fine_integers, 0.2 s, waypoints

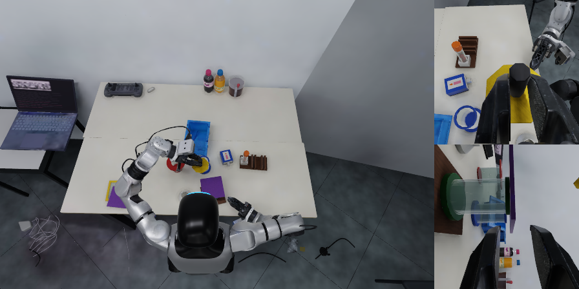R 182 -116 96, 58 81 -1, 1 0 100, 27. L 265 12 313, -8 -84 -54, -100 8 3, 15. Camera -102 -35 1129, 48 -2 -88, 0 -100 2
18228,-11635,9615,6114,18748,18632,2682,26547,1192,31262,15480,-16494,8188,1480

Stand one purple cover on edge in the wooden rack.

18525,-11152,9628,6131,18721,18677,2810,26523,1189,31238,15494,-16478,8182,0
